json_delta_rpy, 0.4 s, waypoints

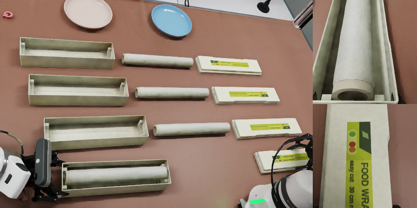R 159 -745 17, -1 43 -90, 100 1 -1, 79. L 143 123 26, -2 -76 -64, -100 2 0, 81. Camera -113 183 892, 48 -36 -80, -17 -93 32

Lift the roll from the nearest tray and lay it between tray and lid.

{"right": {"position": {"x": 0.4, "y": -0.7, "z": 15.6}, "grip": 1.00}, "left": {"position": {"x": 0.1, "y": 0.0, "z": -0.1}, "grip": 0.45}}
